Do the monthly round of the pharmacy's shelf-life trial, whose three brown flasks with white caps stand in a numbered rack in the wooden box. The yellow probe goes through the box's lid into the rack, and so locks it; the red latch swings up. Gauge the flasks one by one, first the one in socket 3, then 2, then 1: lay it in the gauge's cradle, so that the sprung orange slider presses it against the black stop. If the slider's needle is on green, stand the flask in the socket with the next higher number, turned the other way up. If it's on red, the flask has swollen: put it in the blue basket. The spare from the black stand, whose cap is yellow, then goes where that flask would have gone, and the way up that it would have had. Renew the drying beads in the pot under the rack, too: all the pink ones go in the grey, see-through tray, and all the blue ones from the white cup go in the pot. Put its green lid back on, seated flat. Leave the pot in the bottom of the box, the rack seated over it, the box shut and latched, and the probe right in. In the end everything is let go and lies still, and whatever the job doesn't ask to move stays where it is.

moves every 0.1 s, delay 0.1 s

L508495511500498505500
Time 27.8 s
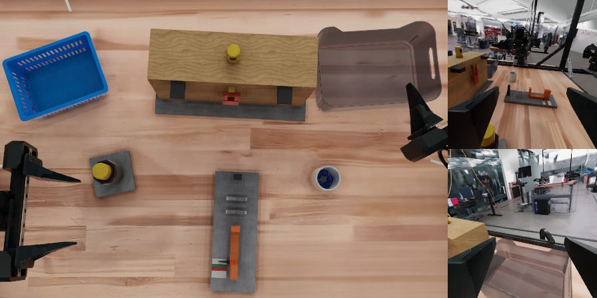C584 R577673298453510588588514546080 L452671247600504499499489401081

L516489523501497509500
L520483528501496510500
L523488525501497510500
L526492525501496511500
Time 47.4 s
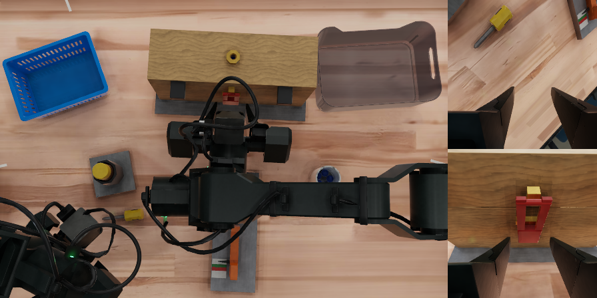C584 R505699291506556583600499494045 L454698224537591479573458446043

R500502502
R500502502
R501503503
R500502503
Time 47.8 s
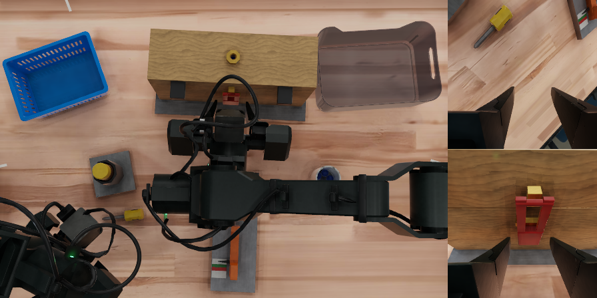C584 R505700292505556583600499494045 L454698224537591479573458446043

R500502504
R500503504
R500502503
R500501502500501500495
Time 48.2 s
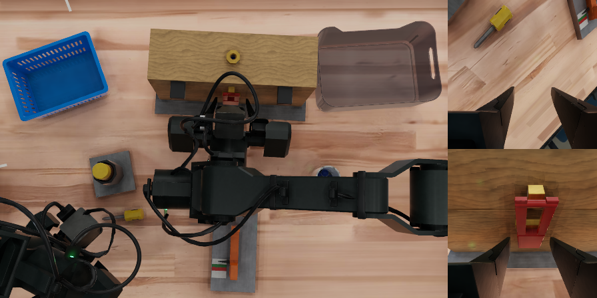C584 R505701293505556583600499494045 L454698224537591479573458446043

R500500500500500500495
R500500500500500500494
R500501500500500500494
R500500500500500500494
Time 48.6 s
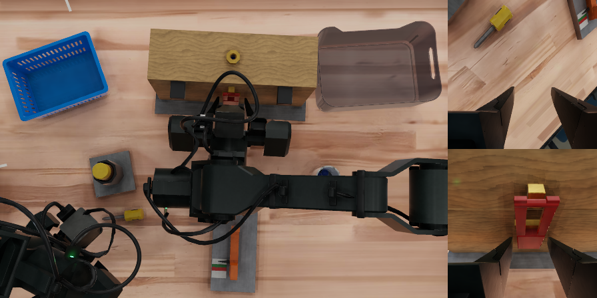C584 R505701294506556583600499494037 L454698224537591479573458446043

R500501500500500500494
R500500500500500500494
R500500500500500500494
R500500500500500500494
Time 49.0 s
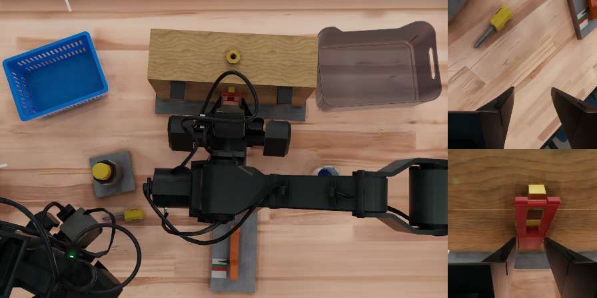C584 R505701294506556583600499494029 L454698224537591479573458446043

R500500500500500500494
R501500500500500500494
R500499500500500500494
R501500500500500499495
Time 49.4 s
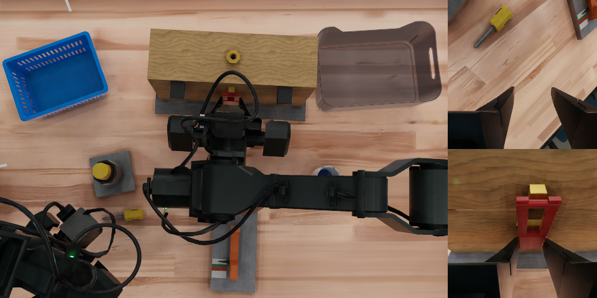C584 R505701294505556583600500494026 L454698224537591479573458446043

R500500500500500500495
R500500500500500500507
hold
hold
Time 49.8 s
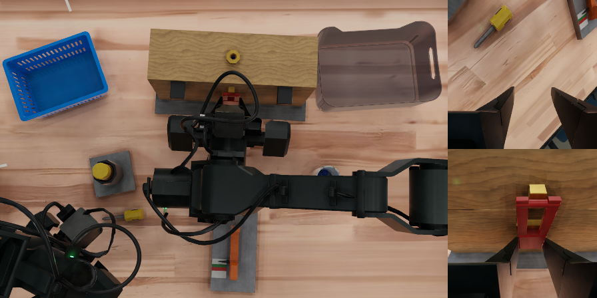C584 R505701294505556583600500494026 L454698224537591479573458446043

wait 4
R499499494
R499498488
R499498490
R499497490
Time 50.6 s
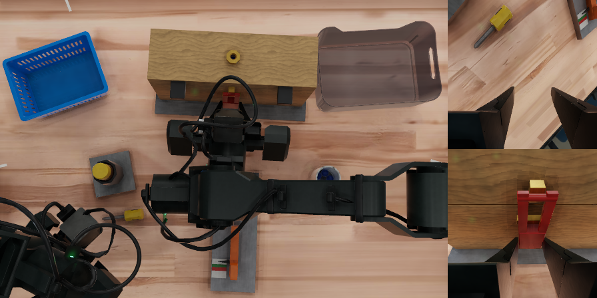C584 R505701290505556583600500494026 L454698224537591479573458446043

R499497489
R499497491
R500488494501500501500
R501479496502500500500
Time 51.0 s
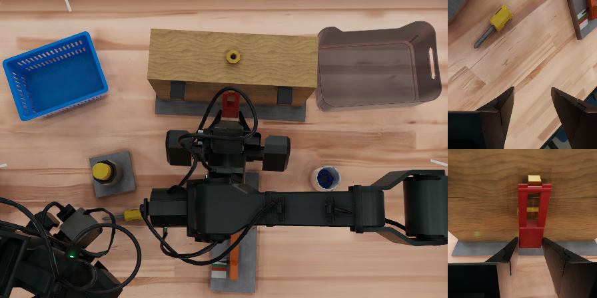C584 R505699288506556583600499494026 L454698224537591479573458446043

R500469502503500501500
R501464508505500500500
R502465513505500500500
R502466516504500500500
